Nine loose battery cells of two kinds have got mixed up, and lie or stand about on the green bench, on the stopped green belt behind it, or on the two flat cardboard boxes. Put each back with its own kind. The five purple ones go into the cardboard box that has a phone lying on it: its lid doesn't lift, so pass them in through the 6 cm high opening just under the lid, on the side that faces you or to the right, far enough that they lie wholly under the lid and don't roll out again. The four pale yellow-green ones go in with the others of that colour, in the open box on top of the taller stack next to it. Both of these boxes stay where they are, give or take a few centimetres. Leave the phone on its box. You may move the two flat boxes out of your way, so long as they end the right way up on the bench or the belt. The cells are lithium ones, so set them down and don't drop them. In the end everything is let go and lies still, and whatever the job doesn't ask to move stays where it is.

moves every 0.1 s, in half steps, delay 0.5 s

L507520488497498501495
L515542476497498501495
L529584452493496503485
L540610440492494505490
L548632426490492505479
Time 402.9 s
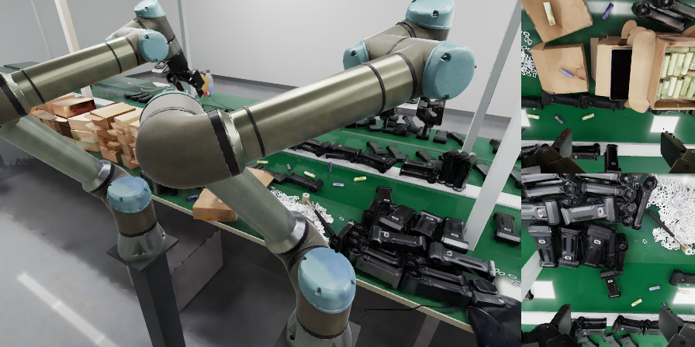C530 R592581435522588543412499548088 L436582528522589541413499549087

L549636424490492505489
L548640422488494504478
L550640423489494503489
L549640420489492503482
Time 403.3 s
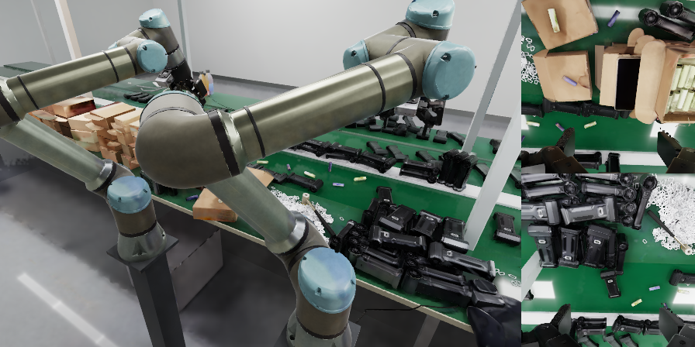C530 R592581435522588543412499548088 L442598519519591537411499546073

L551638421491492504491
L549634424490492505493
L547632428490494505500
L536604442491494504500
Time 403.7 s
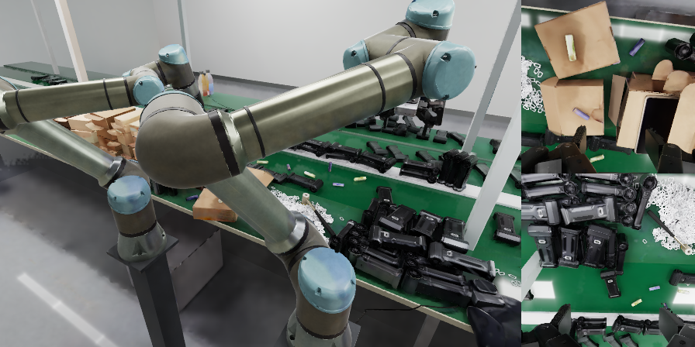C530 R592581435522588543412499548088 L450624505515594531409500542052

L527578456493496503500
L513534480
L506514490
hold
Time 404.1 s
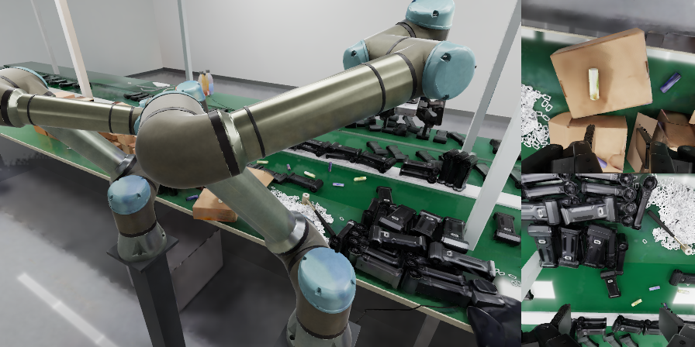C530 R592581435522588543412499548088 L458645493511596527408500538044

hold
hold
hold
L503526507
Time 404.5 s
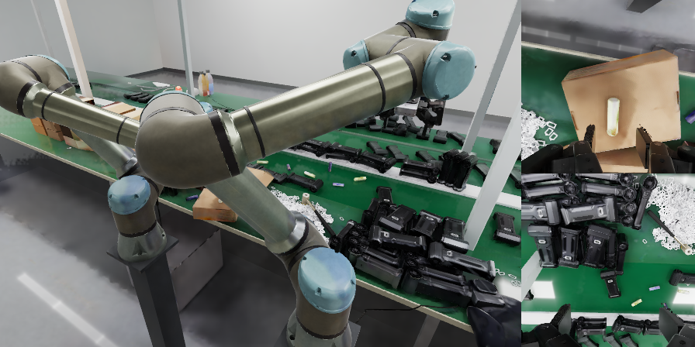C530 R592581435522588543412499548088 L461655488509597524407500537044

L504552512
L504570517
L503566514
L503552511
L499540509
L500522504500500500492
L498514503500500500492
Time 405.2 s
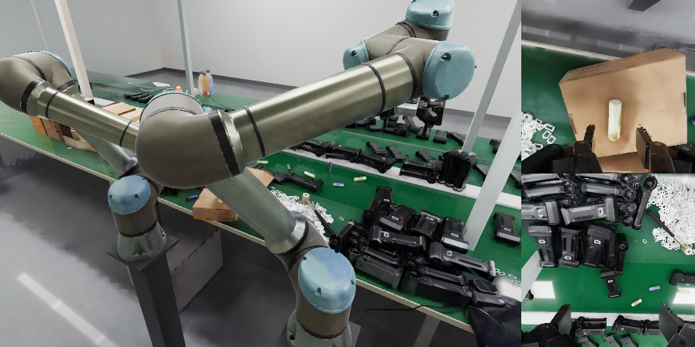C530 R592581435522588543412499548088 L462662489510597524407500537044

L499504502500500500460
L499502502500500500463
L497500501500500500464
L498500499500500500479
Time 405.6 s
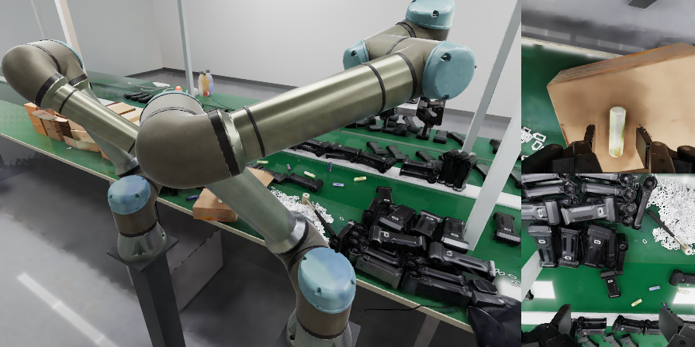C530 R592581435522588543412499548088 L463669491510597524407500537044

L498500499500500500485
L500502500500500500485
L500500500500500500485
L500478500
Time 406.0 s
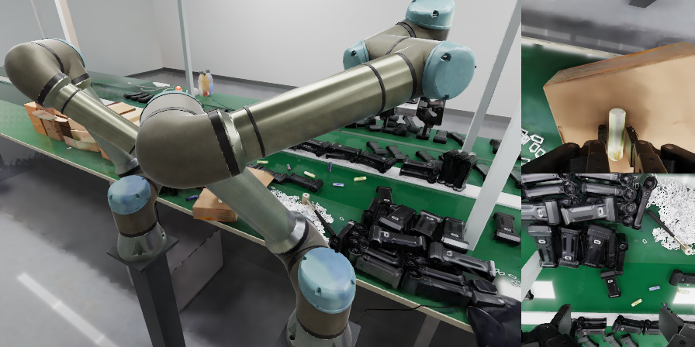C530 R592581435522588543412499548088 L463670491510597524407500537015

L499456502
L490416513500502500490
L475396525
L451374545500504500490
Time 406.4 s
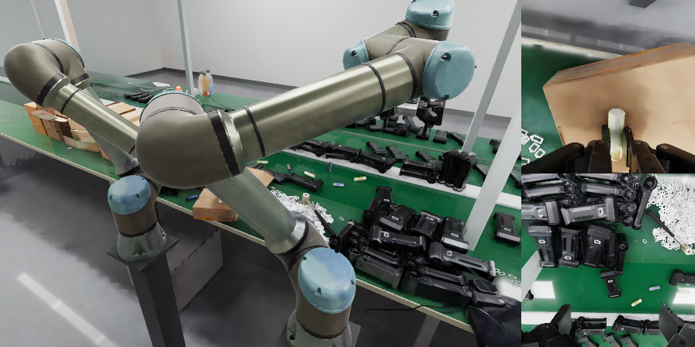C530 R592581435522588543412499548088 L463670491510597524407500537015

L439374557501506498490
L424376570501508498490
L422384574501508498490
L408402584500506500490
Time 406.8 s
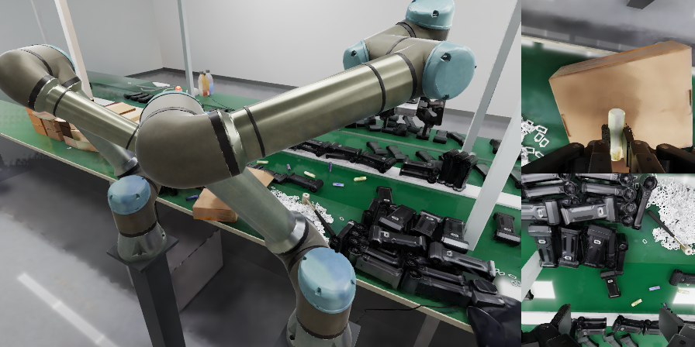C530 R592581435522588543412499548088 L459655494509597524407500538015

L403416588500506500490
L393438596500506500490
L394446599500508500490
L390456602500508500490
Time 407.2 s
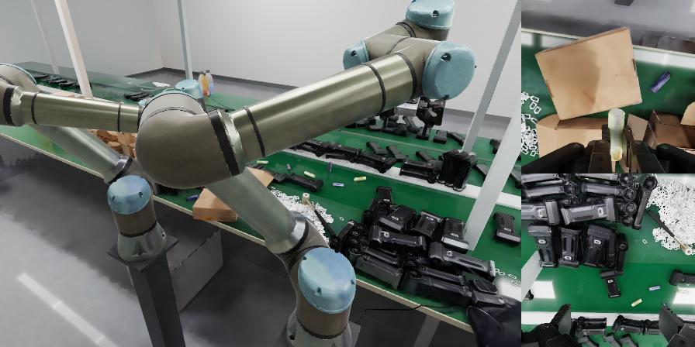C530 R592581435522588543412499548088 L446633506511597524409500542015

L389456603500506500490
L395464597500506500490
L405468589
L434498561
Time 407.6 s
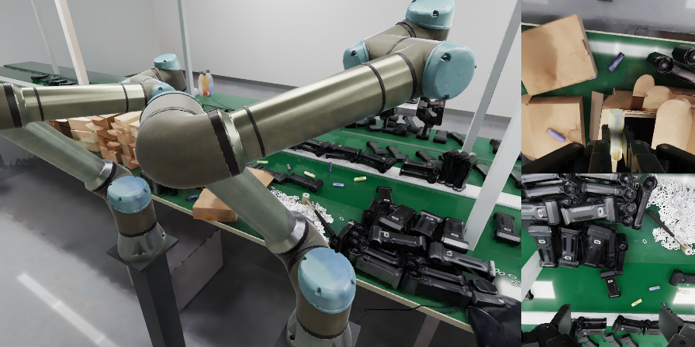C530 R592581435522588543412499548088 L427622523512597523411500546015

L459524540500502500490
L486548515
L493550507
L500540500
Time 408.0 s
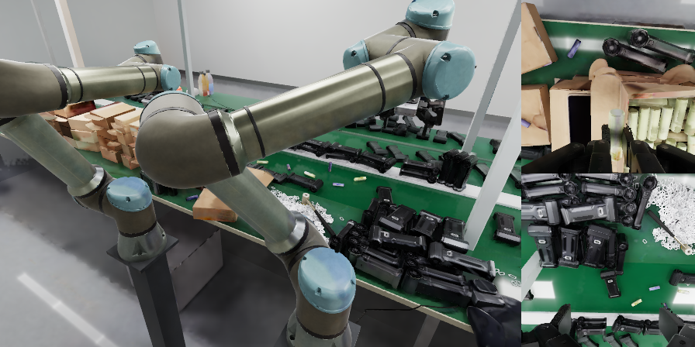C530 R592581435522588543412499548088 L410616539513597522413500549015

L500528500
L500514500500500500514
L500508500500500500509
L499502502500500500509
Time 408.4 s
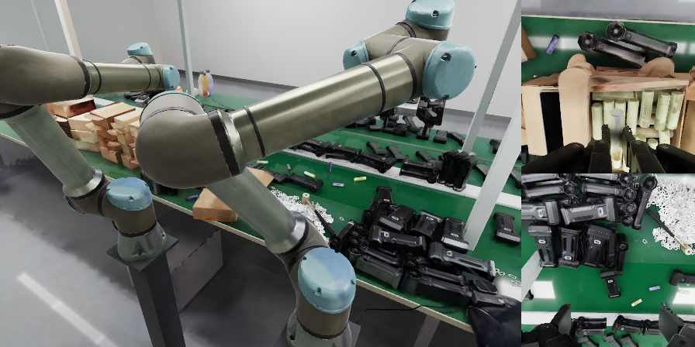C530 R592581435522588543412499548088 L405623543513597522413500549015

hold
hold
hold
hold
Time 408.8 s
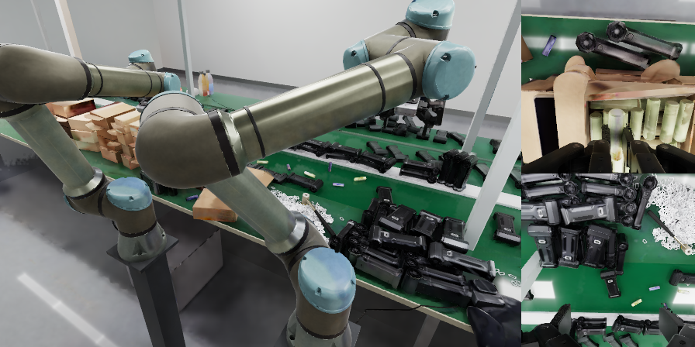C530 R592581435522588543412499548088 L405626543513597522413500549021

L502478501
L500456500
L510446506500504500507
L521454511500506500507
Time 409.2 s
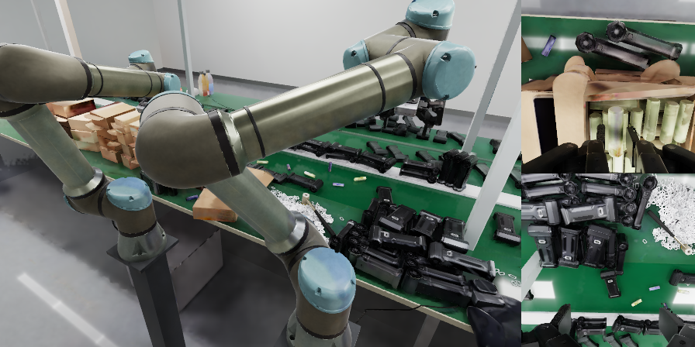C530 R592581435522588543412499548088 L405626543513597522413500549024

L560478532498516503508
L590496548497522505500
L622508568496532507500
L632506575496534507500
L642506578495536509505
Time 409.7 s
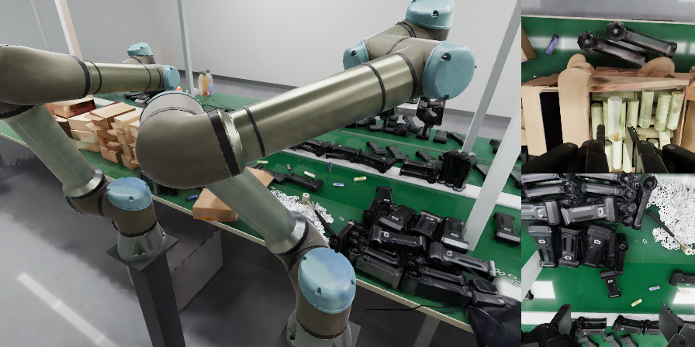C530 R592581435522588543412499548088 L408617545513597522414500552030

L640510577496536510505
L642510578496536510507
L639510579495536509500
L640518577495536509505
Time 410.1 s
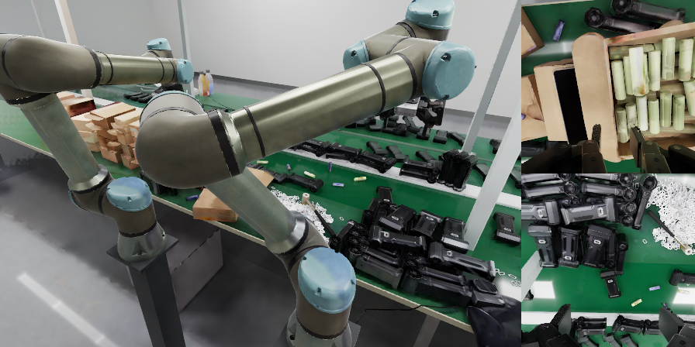C530 R592581435522588543412499548088 L426618555513598518424499565032

L639530576495538509500
L627564569495540509500
L612588562495540509500
L593618551495538509500
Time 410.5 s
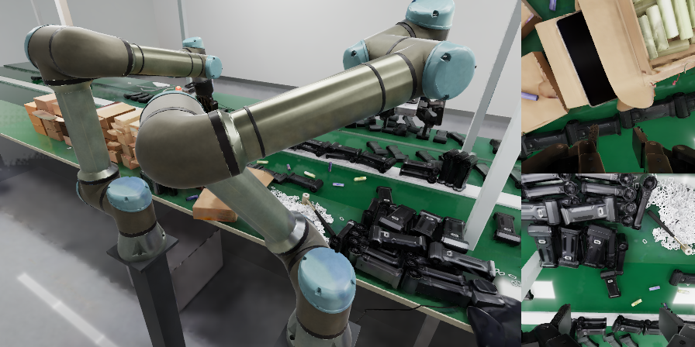C530 R592581435522588543412499548088 L454619572511599511443497582039

L587626546496538510500
L577638543496536510500
L577638543495536509500
L572632540496534507500
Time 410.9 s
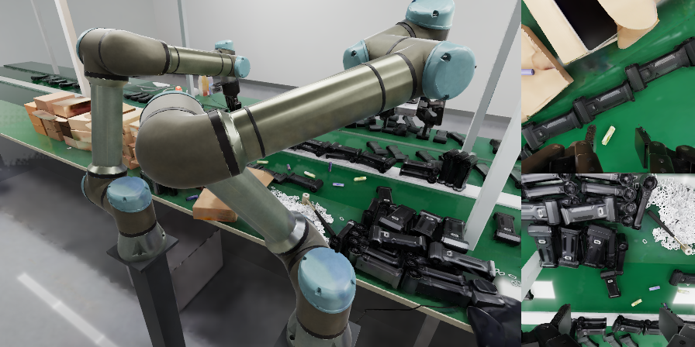C530 R592581435522588543412499548088 L474629583508599506462497592042

L571626537496534507500
L554596526497526505500
L540570520497518505500
L518532509499508502500
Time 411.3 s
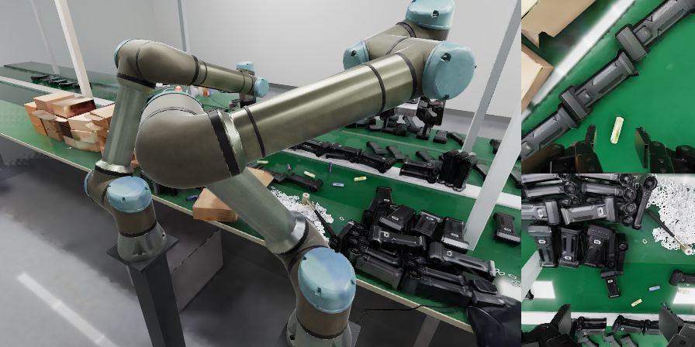C530 R592581435522588543412499548088 L489653591504600502484498599042

L508514503
hold
hold
hold
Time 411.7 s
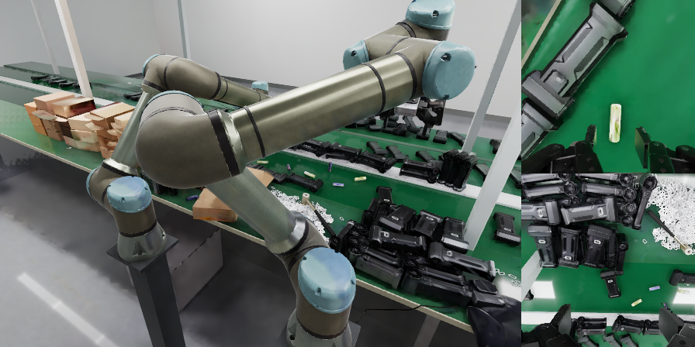C530 R592581435522588543412499548088 L499671597501600499501501600042

L500524500
L500550500
L500568500
L499566497
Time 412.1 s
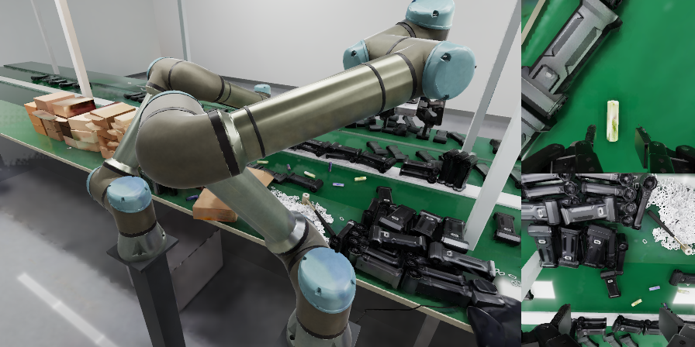C530 R592581435522588543412499548088 L500673597500600499503501600042

L501552498
L501540498
L501524498500498500494
L501516498500498500494
L501508498499500502460
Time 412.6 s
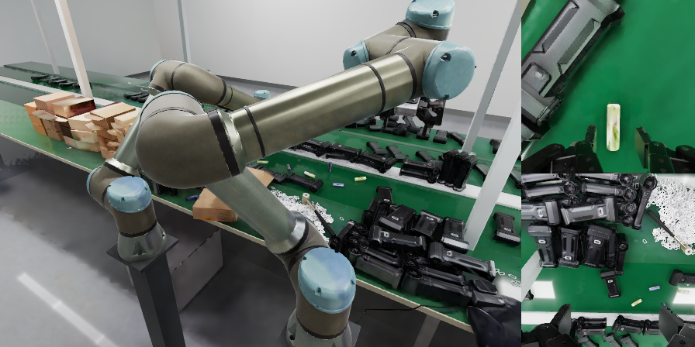C530 R592581435522588543412499548088 L500684597500600500503500600042

L501504498499500502463
L500500500500500500464
L500502500500500500479
L500502500500500500485
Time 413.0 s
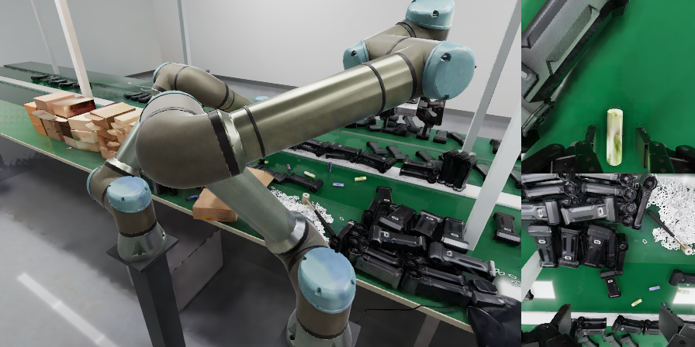C530 R592581435522588543412499548088 L500688597500600500502500600036

L500500500500500500485
L500502500500500500485
hold
hold
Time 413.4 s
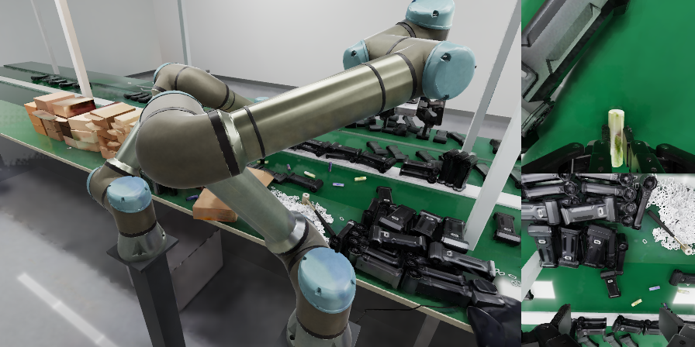C530 R592581435522588543412499548088 L500688597500600500502500600015

L498478499
L500456500
L487410494500492500490
L476382490503486499490
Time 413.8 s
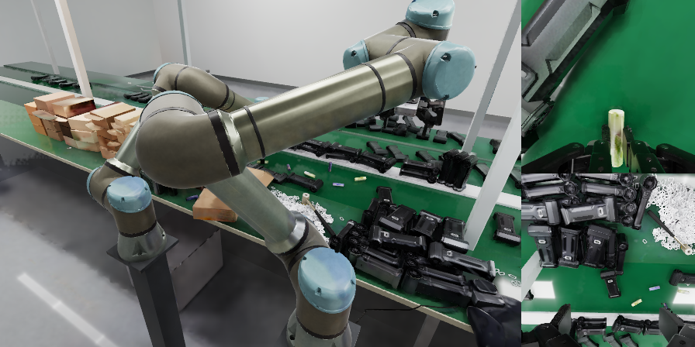C530 R592581435522588543412499548088 L500688597500600499502501600015

L452358479503474499490
L439356474500468500490
L427352469500460500490
L428354468500460500490
L425356465501460498490
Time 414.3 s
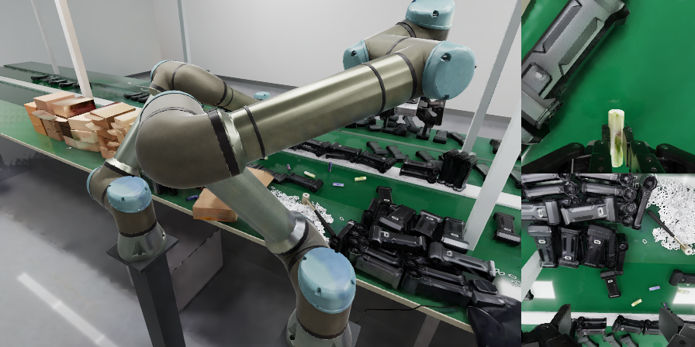C530 R592581435522588543412499548088 L497672596500600499497501600015

L422358466500460500490
L404378457500458500490
L389394451500458500490
L367428441503458499490
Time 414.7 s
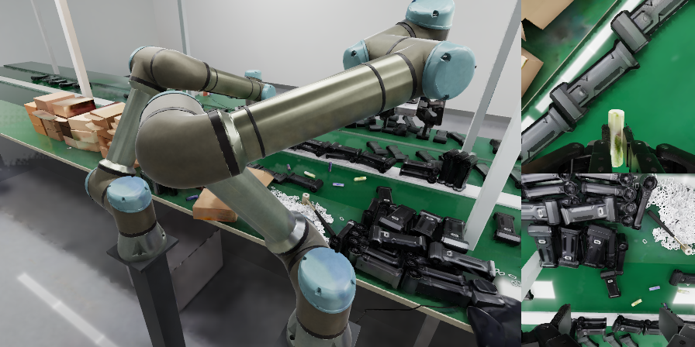C530 R592581435522588543412499548088 L487650591500600499476501597015

L360448437503460499490
L353468433500460500490
L353470433500460500490
L352476432500460500490
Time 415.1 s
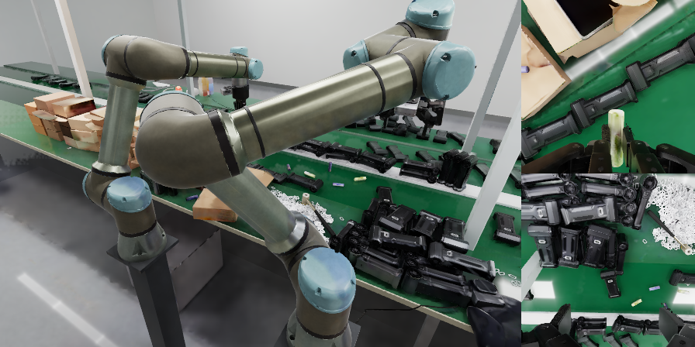C530 R592581435522588543412499548088 L467625582500600499449501586015

L353476433503460499490
L364478439500464500490
L377482445500466500490
L415504462500478500490
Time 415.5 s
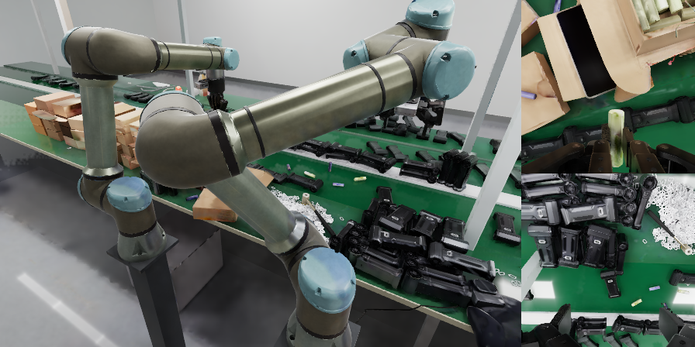C530 R592581435522588543412499548088 L444620571500600499432501573015

L446526474501484498490
L480544490
L490548496
L500538500
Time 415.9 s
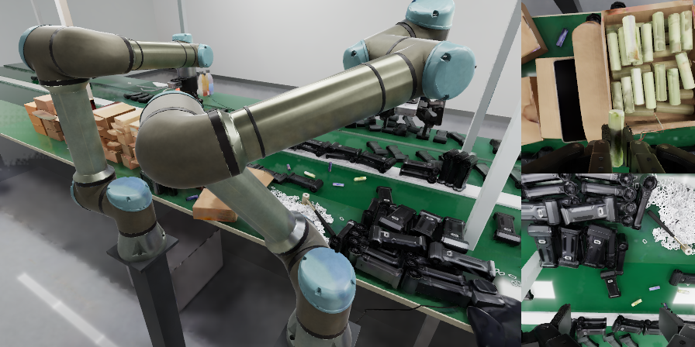C530 R592581435522588543412499548088 L417616559500600499415500553015

L500530500
L500514500500500500514
L500508500500500500509
L500502500500500500509
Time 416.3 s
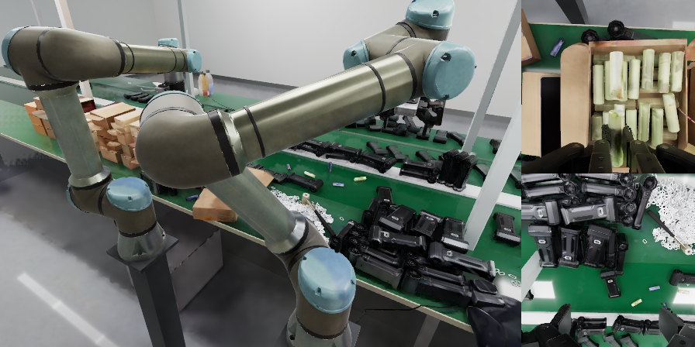C530 R592581435522588543412499548088 L413623557501600500413501549015

hold
hold
hold
hold
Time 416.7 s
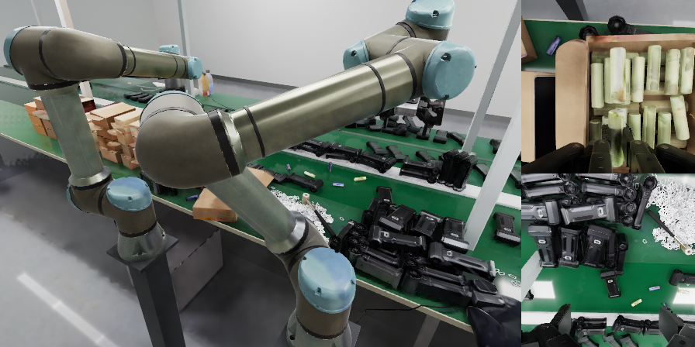C530 R592581435522588543412499548088 L413626557501600499413501549021

L500478500
L500456500
L513444501502498501507
L525452501502494501507
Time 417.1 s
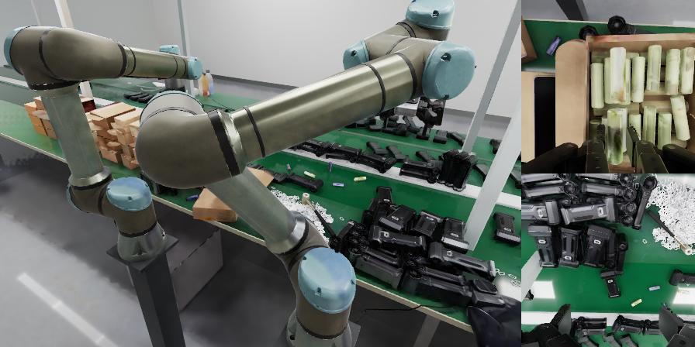C530 R592581435522588543412499548088 L413626557501600499413501549024

L566476503504484500508
L598494504506478501500
L640510506509470501500
L651514506506468501500
L660516507507464500500
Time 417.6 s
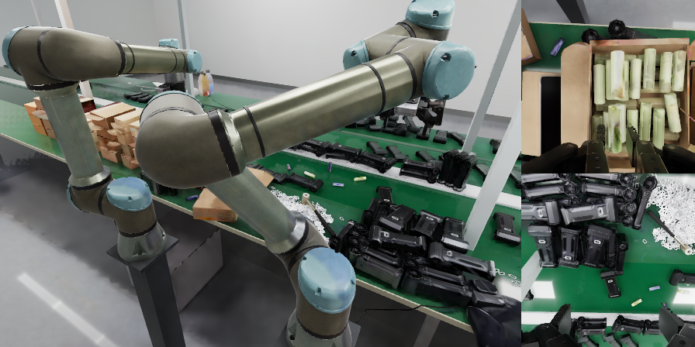C530 R592581435522588543412499548088 L416618557500600500412500547030

L659514509509464501500
L660514507509464501506
L660514507508466503506
L660514507506466501508
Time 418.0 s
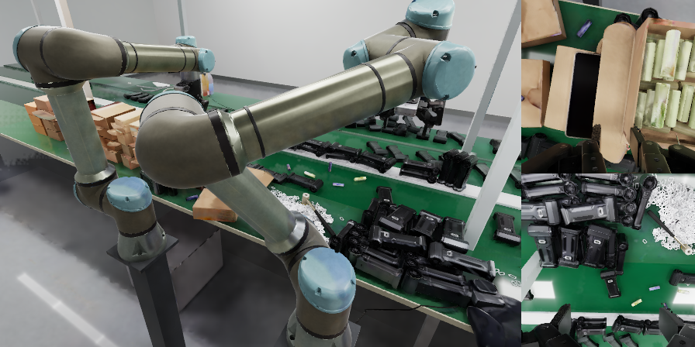C530 R592581435522588543412499548088 L436619558499600504405498532032

L662516508509466501500
L660516507509464501500
L660518507509464501500
L657526508506464501500
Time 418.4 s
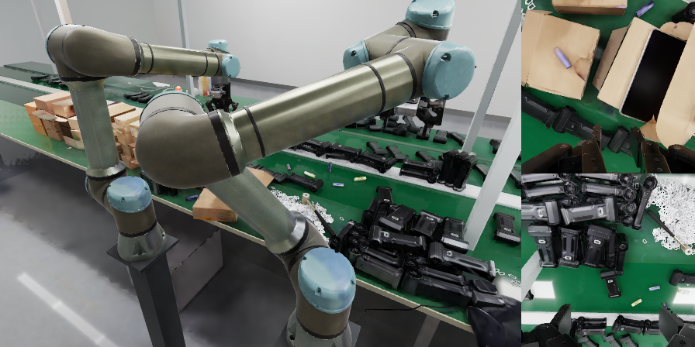C530 R592581435522588543412499548088 L469622559497600509400496508038

L656536507507464500500
L644560507509464501500
L636580504509464501500
L625600507508464503500
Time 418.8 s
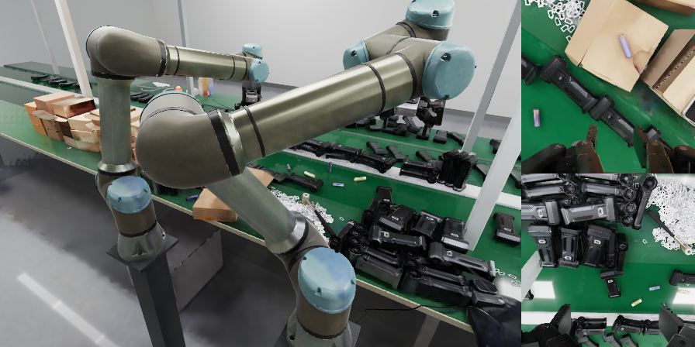C530 R592581435522588543412499548088 L498626561494599513401496485040

L619608505508464503500
L615614505509464501500
L613614504509464501500
L610608504507466500500
